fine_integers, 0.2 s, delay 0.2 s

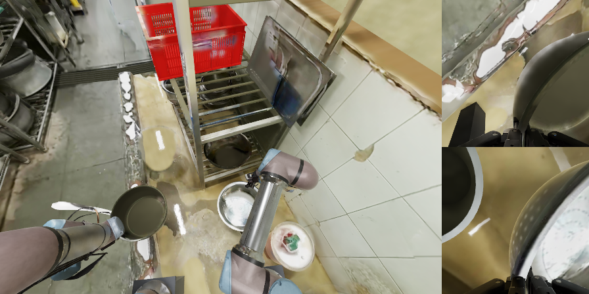R 573 -305 135, -17 41 -90, -90 29 31, 5. L 258 419 459, 1 -39 -92, 87 -46 20, 4. Camera 133 -9 1432, 53 -8 -85, -8 -100 4
57309,-30462,13500,-16831,24512,6841,454,25825,41867,45950,24017,13938,-2756,446

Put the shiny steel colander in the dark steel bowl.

57392,-30555,13843,-16821,24515,6855,31,25823,41871,45959,24017,13937,-2742,1
